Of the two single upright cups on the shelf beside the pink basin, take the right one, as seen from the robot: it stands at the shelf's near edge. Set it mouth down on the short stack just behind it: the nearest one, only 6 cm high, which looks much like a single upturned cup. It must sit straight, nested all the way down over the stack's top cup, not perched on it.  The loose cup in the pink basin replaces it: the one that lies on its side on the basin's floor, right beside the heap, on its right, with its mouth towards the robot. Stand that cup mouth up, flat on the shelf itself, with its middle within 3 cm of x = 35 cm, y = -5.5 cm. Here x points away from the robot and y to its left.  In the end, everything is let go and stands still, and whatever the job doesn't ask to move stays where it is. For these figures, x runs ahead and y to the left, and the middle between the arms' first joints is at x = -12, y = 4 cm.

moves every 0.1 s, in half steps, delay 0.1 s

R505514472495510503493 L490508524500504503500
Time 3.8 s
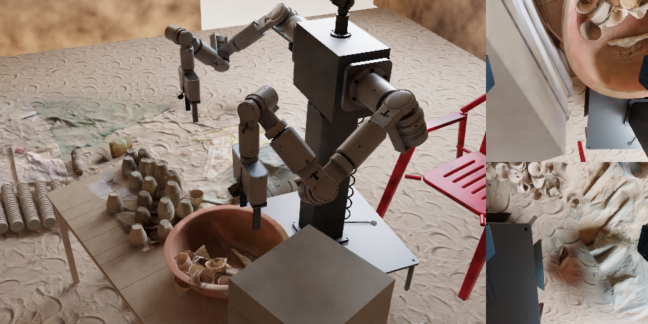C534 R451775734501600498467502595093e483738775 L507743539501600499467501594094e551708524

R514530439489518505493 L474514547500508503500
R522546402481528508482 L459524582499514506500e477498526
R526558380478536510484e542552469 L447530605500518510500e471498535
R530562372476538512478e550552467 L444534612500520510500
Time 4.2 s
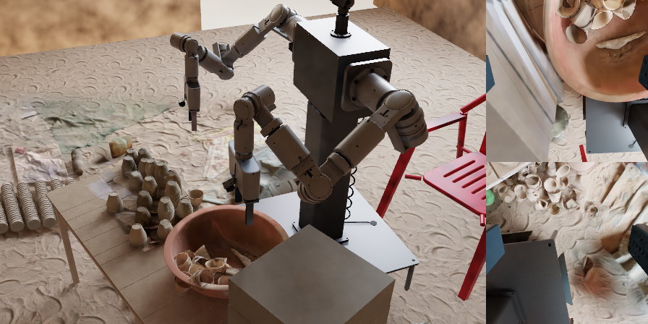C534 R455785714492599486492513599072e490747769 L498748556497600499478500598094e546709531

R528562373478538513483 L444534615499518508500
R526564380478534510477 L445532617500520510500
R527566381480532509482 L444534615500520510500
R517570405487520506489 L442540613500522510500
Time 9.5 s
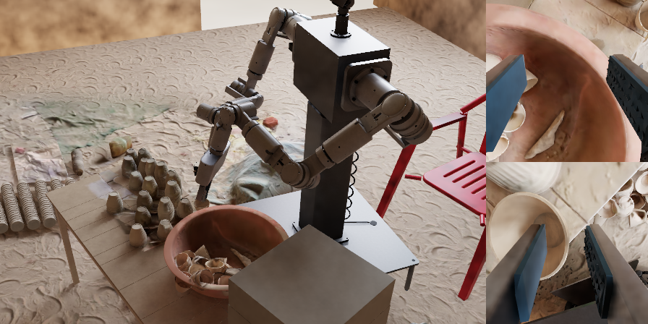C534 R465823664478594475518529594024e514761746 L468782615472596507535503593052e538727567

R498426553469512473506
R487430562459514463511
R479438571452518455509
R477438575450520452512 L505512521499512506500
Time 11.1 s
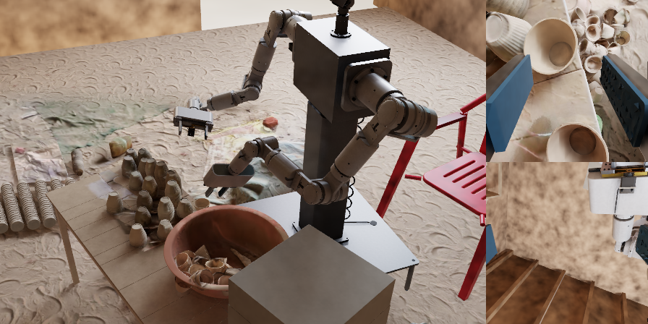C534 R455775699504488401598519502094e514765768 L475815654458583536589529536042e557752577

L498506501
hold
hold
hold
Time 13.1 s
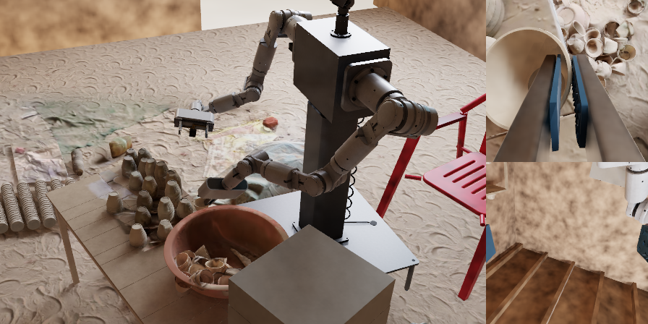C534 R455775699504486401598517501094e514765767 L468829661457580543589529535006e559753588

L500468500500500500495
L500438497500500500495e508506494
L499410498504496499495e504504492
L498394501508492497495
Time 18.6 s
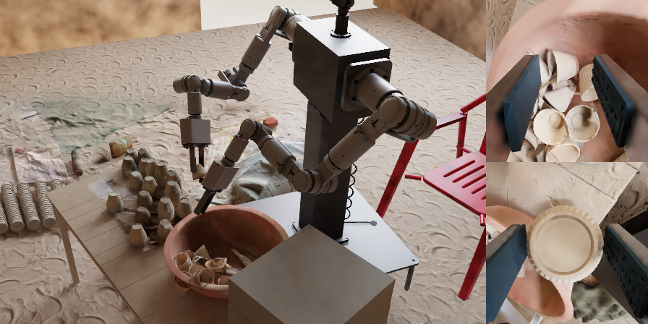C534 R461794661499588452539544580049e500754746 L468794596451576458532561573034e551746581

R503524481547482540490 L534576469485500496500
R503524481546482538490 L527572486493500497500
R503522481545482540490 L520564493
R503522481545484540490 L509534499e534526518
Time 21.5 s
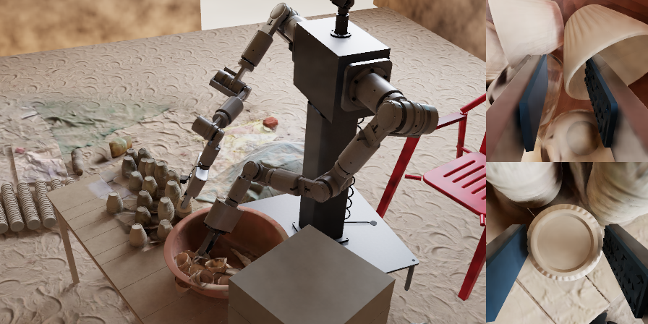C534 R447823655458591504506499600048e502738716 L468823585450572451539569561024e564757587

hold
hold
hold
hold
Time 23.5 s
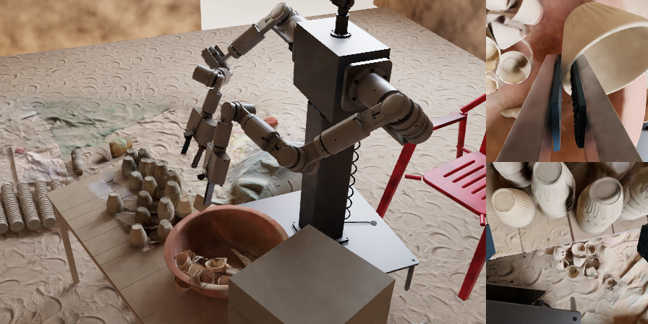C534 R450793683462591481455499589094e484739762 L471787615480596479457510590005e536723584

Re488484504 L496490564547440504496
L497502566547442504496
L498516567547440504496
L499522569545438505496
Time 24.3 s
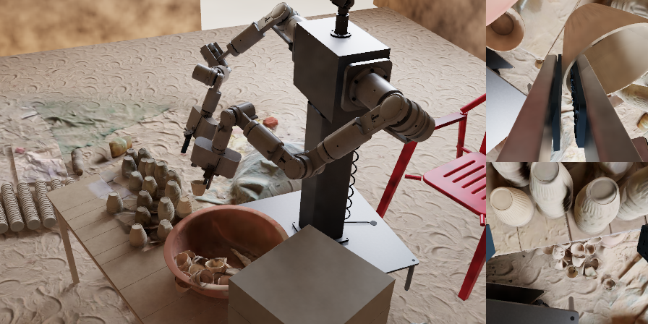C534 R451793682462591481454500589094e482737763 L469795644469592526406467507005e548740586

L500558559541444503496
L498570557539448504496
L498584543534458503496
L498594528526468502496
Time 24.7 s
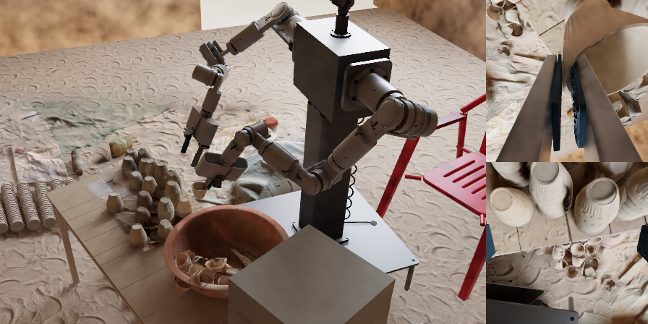C534 R451793682462590481454500589094e481736764 L469808654457583535411467468005e559752588

L497584519518474502496
Re490486502 L499570516513480501496
Re491486501 L499536508507490500496
L500508503
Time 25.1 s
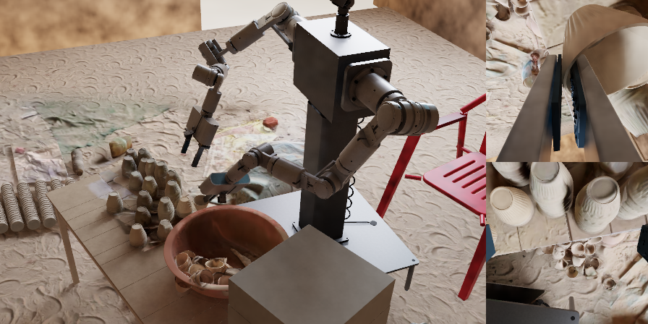C534 R451792682462590481454500589094e480735764 L468822656451579536417471452005e567758592

hold
hold
hold
L500516500497500495496
L500534500494500492496
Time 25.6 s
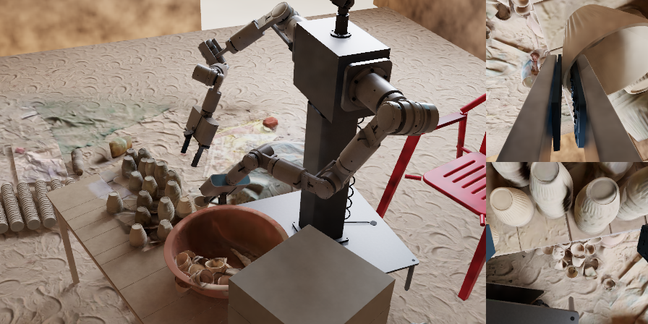C534 R451793682462590481454500589094e480734764 L468824656452580536417472452005e566757592

L500528500497500495496
L499518498
L500510500
hold
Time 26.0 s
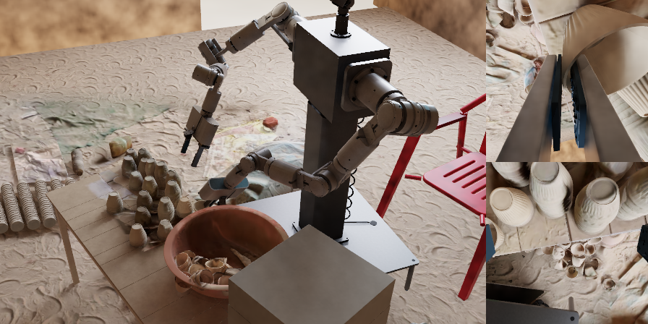C534 R451793682462591481454500589094e480734764 L468828656454582535416473453005e564755592

hold
hold
L500500500500500500520
L500500500500500500520
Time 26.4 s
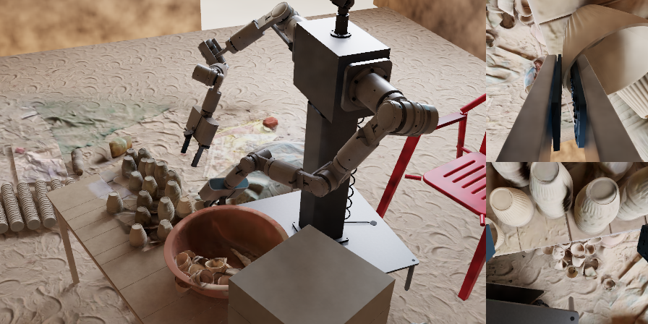C534 R451793682462591481454500589094e480734764 L468828656454582535416473453011e564756591

L513478491500500500513
L523454481
L528430478499500498518
L528412478499500498518e533518519
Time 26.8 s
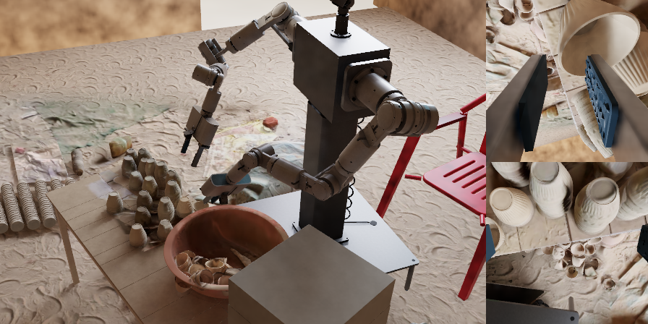C534 R451793682462591481454500589094e480734764 L472819653454582534416473453033e566758590

L520416484500500500526e529512531
L518430490502498499518
L508462494500500500509
L503492498
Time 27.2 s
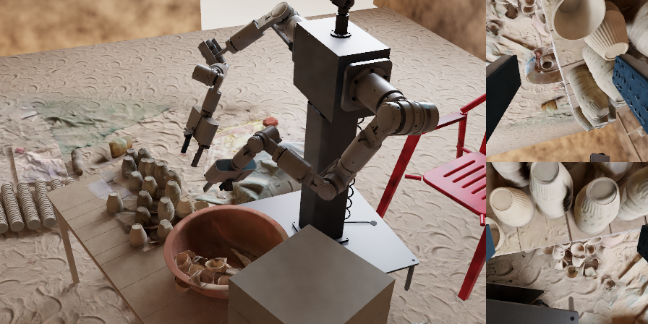C534 R451793682462591481454500589094e480734764 L475803652453581535417473452059e569759592

hold
hold
hold
hold
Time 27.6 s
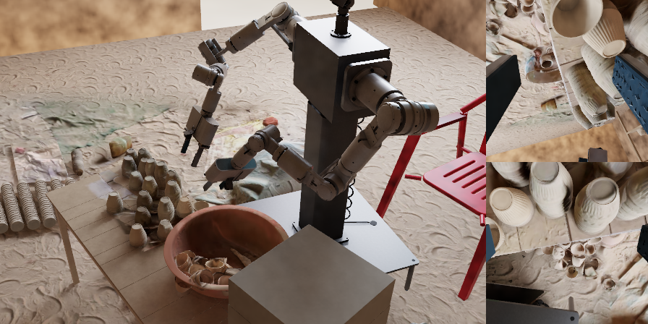C534 R451793682462591481454500589094e480734764 L475803651454581535417473452059e569759592

hold
hold
hold
hold
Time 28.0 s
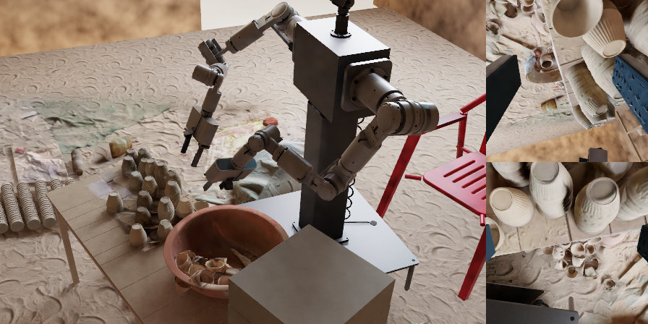C534 R451793682462591481454500589094e480734764 L475803651454581535416473452059e569759592

hold
hold
hold
hold
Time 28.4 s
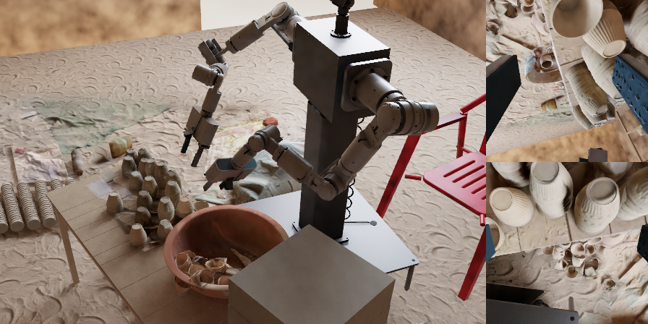C534 R451793682462591481454500589094e480734764 L475803651454581535416473452059e569759592

hold
hold
hold
hold
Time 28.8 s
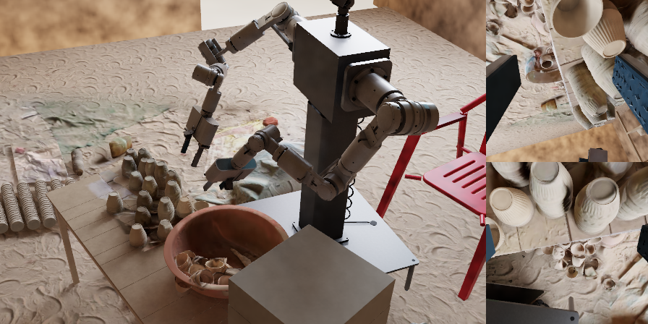C534 R451793682462591481454500589094e480734764 L475803651454581535416473452059e569759592

done
